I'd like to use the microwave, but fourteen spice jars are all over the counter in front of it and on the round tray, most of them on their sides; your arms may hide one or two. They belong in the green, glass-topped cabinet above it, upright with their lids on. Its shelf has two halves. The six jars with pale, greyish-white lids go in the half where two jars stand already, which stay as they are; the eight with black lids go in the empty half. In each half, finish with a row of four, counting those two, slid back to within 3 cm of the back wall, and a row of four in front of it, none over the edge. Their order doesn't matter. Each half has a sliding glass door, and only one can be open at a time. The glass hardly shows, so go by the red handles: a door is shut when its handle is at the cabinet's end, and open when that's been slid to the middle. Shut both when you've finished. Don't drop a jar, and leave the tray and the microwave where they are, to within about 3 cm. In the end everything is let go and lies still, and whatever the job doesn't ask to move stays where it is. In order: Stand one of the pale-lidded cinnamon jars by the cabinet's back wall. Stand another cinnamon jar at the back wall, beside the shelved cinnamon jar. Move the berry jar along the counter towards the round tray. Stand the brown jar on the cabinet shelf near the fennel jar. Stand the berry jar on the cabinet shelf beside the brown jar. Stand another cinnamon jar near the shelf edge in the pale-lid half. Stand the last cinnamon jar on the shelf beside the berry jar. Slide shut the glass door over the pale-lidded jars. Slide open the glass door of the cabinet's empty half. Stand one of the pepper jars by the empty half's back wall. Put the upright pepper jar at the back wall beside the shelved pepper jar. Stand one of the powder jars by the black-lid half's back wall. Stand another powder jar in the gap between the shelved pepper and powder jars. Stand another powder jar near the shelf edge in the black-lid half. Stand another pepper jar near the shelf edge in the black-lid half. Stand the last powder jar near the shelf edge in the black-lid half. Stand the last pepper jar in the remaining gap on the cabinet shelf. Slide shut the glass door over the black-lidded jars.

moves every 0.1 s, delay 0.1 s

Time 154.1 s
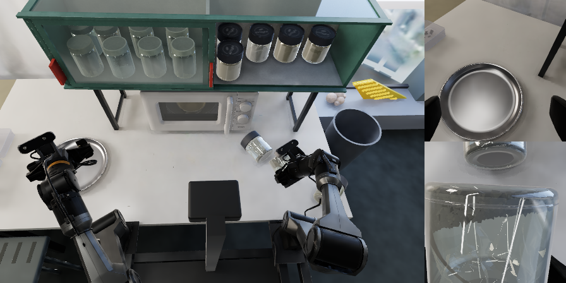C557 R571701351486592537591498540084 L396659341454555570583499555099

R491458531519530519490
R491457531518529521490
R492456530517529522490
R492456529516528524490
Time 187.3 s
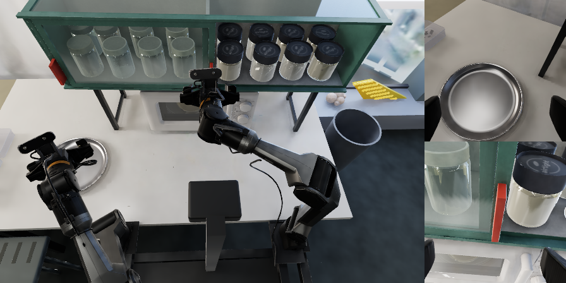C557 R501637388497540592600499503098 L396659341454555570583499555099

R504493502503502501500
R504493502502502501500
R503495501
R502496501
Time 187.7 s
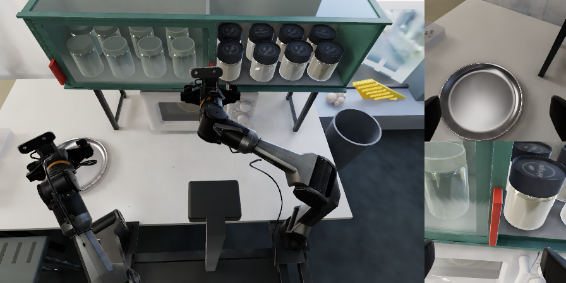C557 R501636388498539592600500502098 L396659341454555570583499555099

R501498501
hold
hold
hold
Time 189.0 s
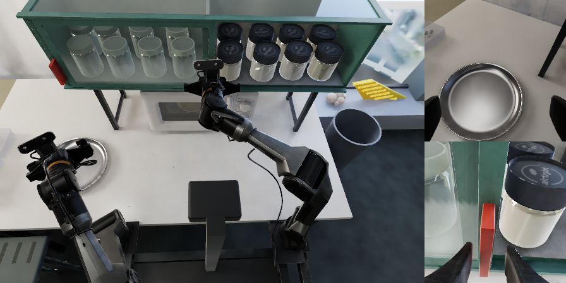C557 R503641402501538593600500500030 L396659341454555570583499555099

R497500502500499501477
R497500501500499501477
R498500500500499501489
R499500500
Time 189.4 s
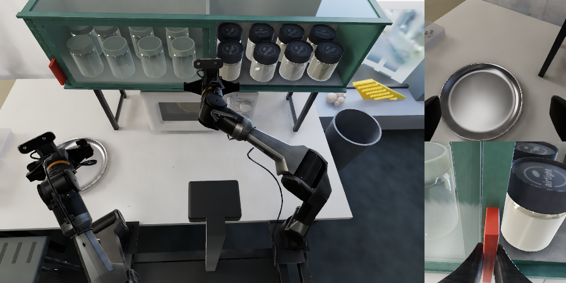C557 R503641403500537593600500500010 L396659341454555570583499555099

R508501500
R517501500
R532502500500499500504
R543502500
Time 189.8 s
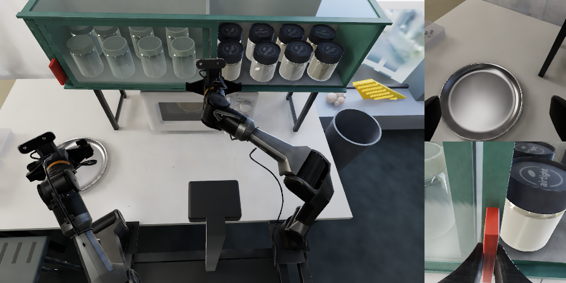C557 R507641403499537593600501501010 L396659341454555570583499555099

R555502499
R562502499
R569502499499500499500
R572502499
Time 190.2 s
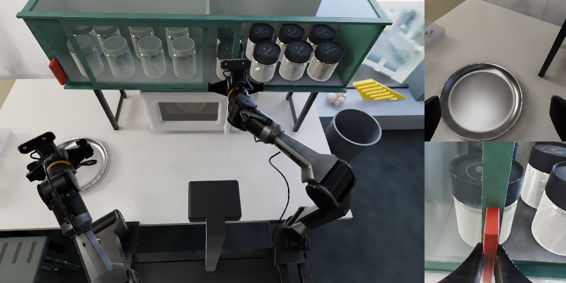C557 R526640403499537593600501501010 L396659341454555570583499555099

R574502499
R574502500500500499500
R570501500
R565500500501501499500
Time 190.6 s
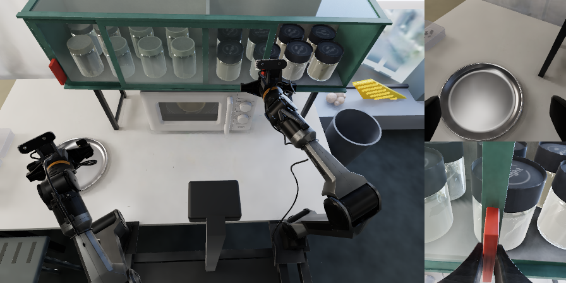C557 R550640403499538592600501501010 L396659341454555570583499555099

R556500500
R548500501
R543501501
R540501501501500499500
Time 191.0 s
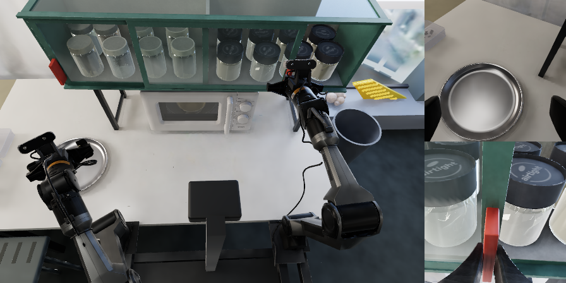C557 R568640403500539592600501500010 L396659341454555570583499555099

R541501501
R542501500
R551501500
R558501500500500499500
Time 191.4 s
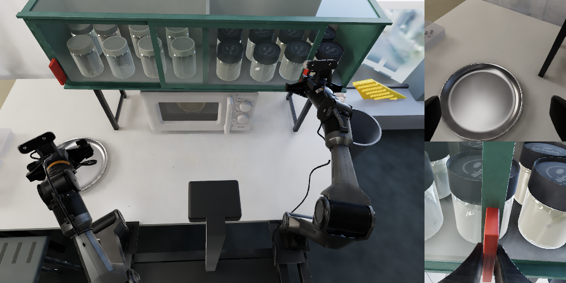C557 R582640403500538593600501500010 L396659341454555570583499555099

R564501500
R566501500
R560500500
R554500500
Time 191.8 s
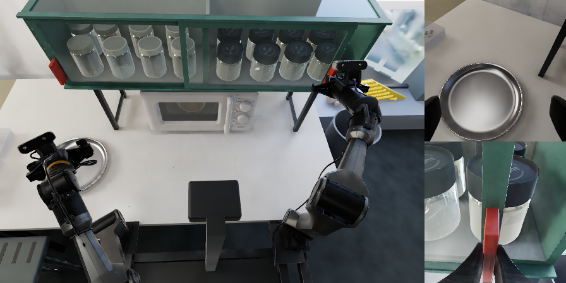C557 R603640404500538592600500500010 L396659341454555570583499555099

R542500501
R534500501
R524500501
R516500501
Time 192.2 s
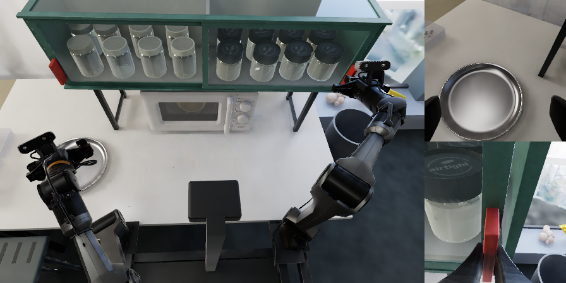C557 R616640404500538592600500500010 L396659341454555570583499555099

R509500502
R505501502
R503500502501500499540
R503501502501500499540
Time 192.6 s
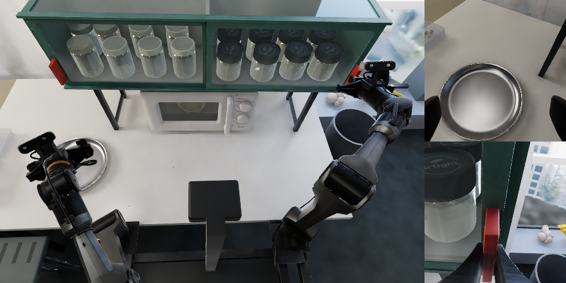C557 R618641404499538592600500501022 L396659341454555570583499555099

R502500501501500500540
R501498501501500500540
R501498501501500500540
R500499501501500500527
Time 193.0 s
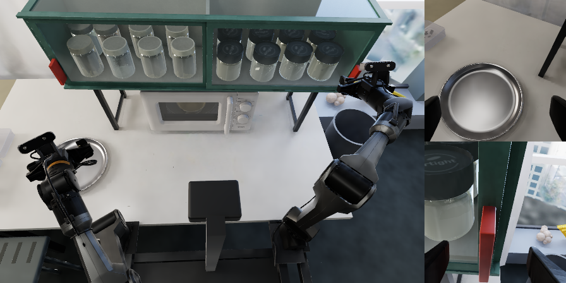C557 R618641404500538592600500501088 L396659341454555570583499555099

R500499500500500500511
hold
hold
hold
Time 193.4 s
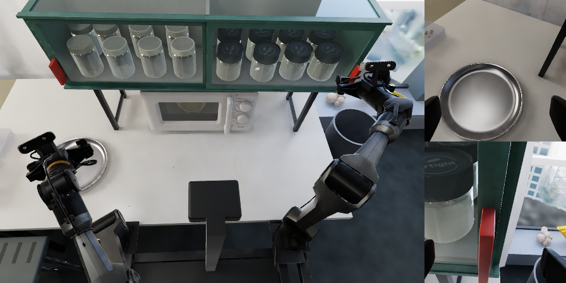C557 R618640404500537593600499501098 L396659341454555570583499555099

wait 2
R499495488
R499490476
R496486464
R492484457499500500500
R482495453493504500500
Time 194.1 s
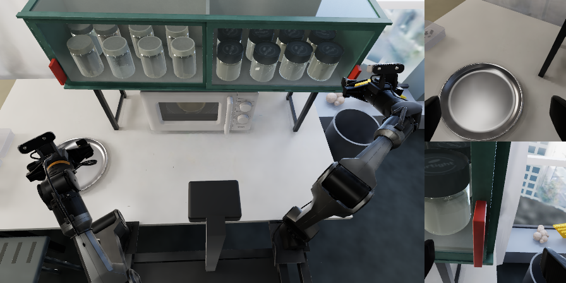C557 R620636395501537593600499499098 L396659341454555570583499555099

R474506452488508500500
R463519448484513501500
R458527445483516501500
R453533446486517501500
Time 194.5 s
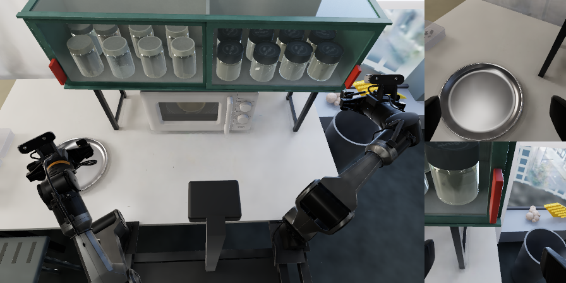C557 R610639378513551585599497487098 L396659341454555570583499555099

R455534447490517500500
R457534448497514501500
R459533449501511501500
R465529456506506503500
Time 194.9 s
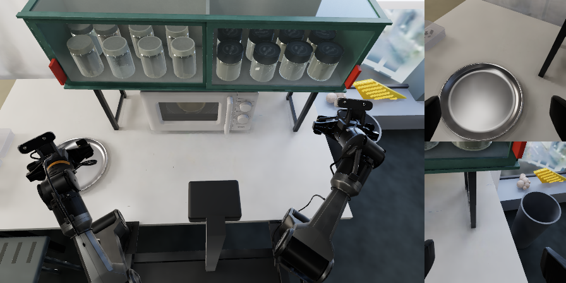C557 R593651360524558577596496473098 L396659341454555570583499555099

R472524463509504504500
R483512477507502502500
R491506491504500501500
R496501498
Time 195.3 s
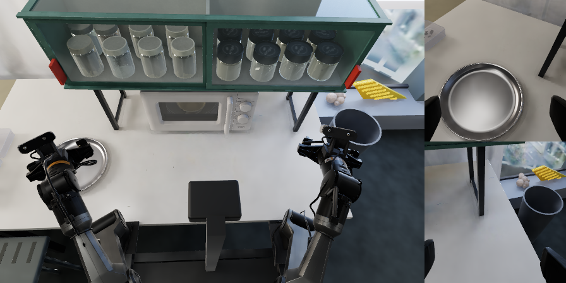C557 R587656350525553581595501469098 L396659341454555570583499555099

hold
hold
hold
hold
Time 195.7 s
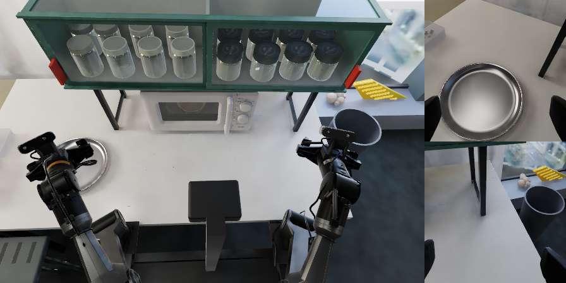C557 R586656350525553581595501469098 L396659341454555570583499555099

hold
hold
hold
hold
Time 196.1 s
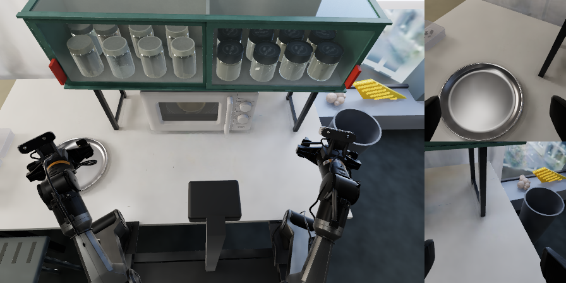C557 R586656350526552581595501469098 L396659341454555570583499555099

hold
hold
hold
hold
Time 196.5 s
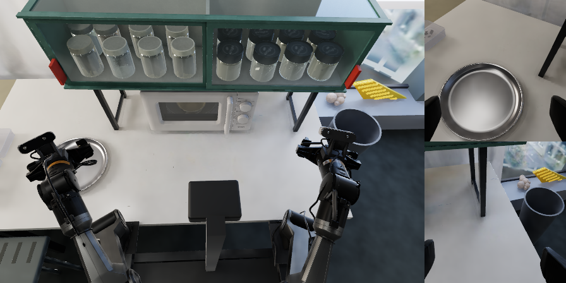C557 R586656350526552581595501469098 L396659341454555570583499555099

hold
hold
hold
hold
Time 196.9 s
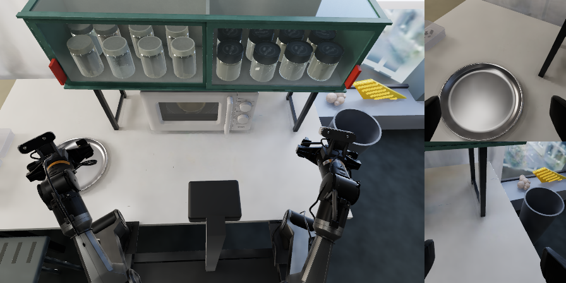C557 R586656350526552581595501469098 L396659341454555570583499555099

hold
hold
hold
hold
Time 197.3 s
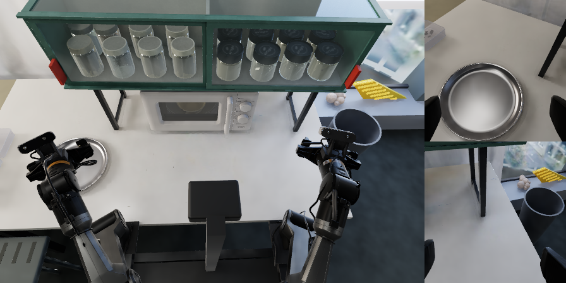C557 R586656350526552581595501469098 L396659341454555570583499555099

done
